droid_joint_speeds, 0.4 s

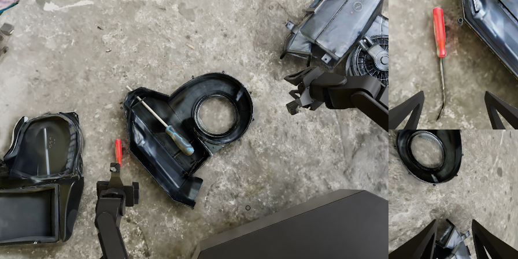R joints -43 32 49 -77 9 52 17, 531 -146 273, 45 43 -78, 83 12 55, 45. L joints 26 -39 -43 44 44 -24 -31, 439 412 80, 35 -16 -92, -36 -93 2, 79. Camera 373 196 1465, 11 -4 -99, -34 -94 0

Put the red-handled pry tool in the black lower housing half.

[0.00, 0.00, 0.00, 0.00, 0.00, 0.00, 0.00, 0.55, 0.03, 0.05, -0.03, -0.12, -0.03, -0.03, 0.07, 0.20]
